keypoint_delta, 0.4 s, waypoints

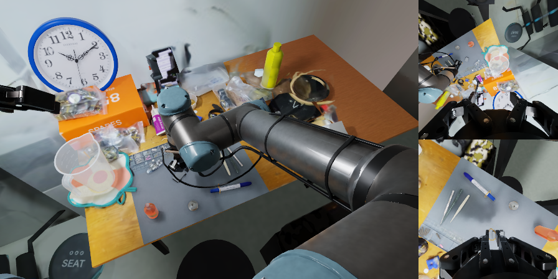R -88 697 366, 0 100 0, -59 0 -81, 20. L -344 338 306, 4 87 49, -100 1 6, 88. Camera 769, -2 83 56, 100 2 0

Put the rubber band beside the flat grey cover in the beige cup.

R498496512494500495504500507
